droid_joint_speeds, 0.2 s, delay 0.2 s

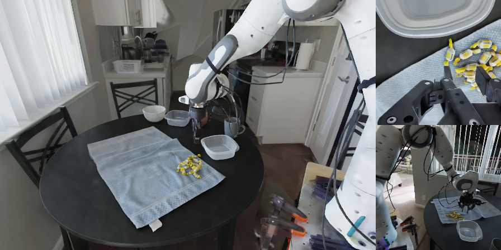R joints -8 29 -3 -116 6 145 -55, 592 -112 109, 1 3 -100, -64 77 2, 36. Camera 170 598 567, 50 -76 -42, -83 -55 0

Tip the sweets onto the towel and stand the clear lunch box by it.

[-0.01, 0.01, 0.01, 0.02, 0.01, -0.03, -0.02, 0.58]
